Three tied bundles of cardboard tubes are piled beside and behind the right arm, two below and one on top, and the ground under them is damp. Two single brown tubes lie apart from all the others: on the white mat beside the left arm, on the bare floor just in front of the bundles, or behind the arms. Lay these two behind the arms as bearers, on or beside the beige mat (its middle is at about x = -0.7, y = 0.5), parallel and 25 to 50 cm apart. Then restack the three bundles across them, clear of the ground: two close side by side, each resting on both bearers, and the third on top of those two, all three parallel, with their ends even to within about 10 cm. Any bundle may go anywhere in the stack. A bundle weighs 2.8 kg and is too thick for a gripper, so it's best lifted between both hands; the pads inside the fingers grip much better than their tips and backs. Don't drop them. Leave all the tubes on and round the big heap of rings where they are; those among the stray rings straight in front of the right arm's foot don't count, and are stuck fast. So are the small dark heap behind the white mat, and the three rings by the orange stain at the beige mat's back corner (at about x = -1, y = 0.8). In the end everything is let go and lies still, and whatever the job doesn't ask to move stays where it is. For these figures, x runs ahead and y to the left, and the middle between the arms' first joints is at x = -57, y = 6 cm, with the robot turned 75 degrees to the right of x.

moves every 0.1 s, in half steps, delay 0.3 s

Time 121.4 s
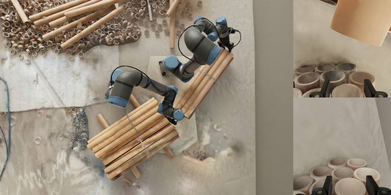C589 R683885352548569446555428458054 L568888223510599503420506560054

hold
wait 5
R498500500498498502460 L502498502500500500460
R498500500498498502460 L502498502500500500460
R498500500500500502460 L502498502500500500460
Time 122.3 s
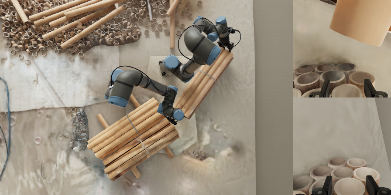C589 R682885353548569446555428458054 L568888223510599503421506560054

R498502498500500500460 L502498502500500498460
R498502498500500500460 L502498502500500498460
R500500498500500500460 L502498502500500498460
hold
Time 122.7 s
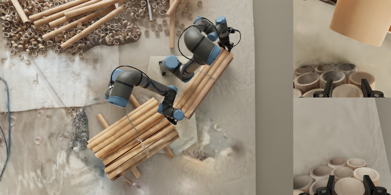C589 R682885353548569446555428458046 L568888223510599503421506560046

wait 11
R498498498 L502496502
R498496498 L502494502
R498492498 L502490502
R500490498 L502484502
R500480500 L504474502
R502472500 L506466501
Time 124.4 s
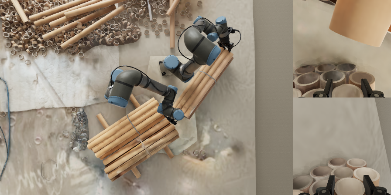C589 R682885353548569446555428458046 L568888223510599502421507561046

R502454500 L508450501
R502444500 L508436501
R502458500 L508450501
R502480500 L506472501
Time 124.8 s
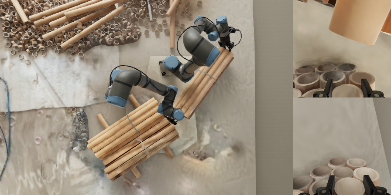C589 R682881353548569446556428458046 L567885223510600503421506561046

L506490501
L506490501
L506490501
L506490501
